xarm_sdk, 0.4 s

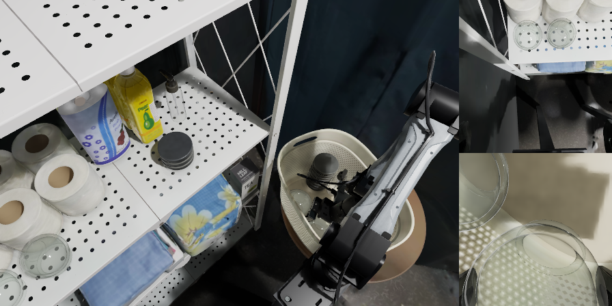R 80 -382 -254, 22 24 -95, -89 -34 -30, 88. L 194 247 309, 47 -2 -88, -1 -100 2, 98. Camera 38 2 599, 40 -35 -85, -66 -75 0
right.set_servo_cartesian([80.4, -382.2, -254.1, -162.7, 7.8, -66.7])
right.set_gripper_position(759)
left.set_servo_cartesian([194.1, 247.3, 309.4, 179.0, -27.9, 0.1])
left.set_gripper_position(850)

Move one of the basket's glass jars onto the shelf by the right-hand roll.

right.set_servo_cartesian([95.9, -399.3, -119.7, -164.3, 2.2, -65.5])
right.set_gripper_position(707)
left.set_servo_cartesian([194.2, 247.4, 309.4, 179.0, -27.9, 0.1])
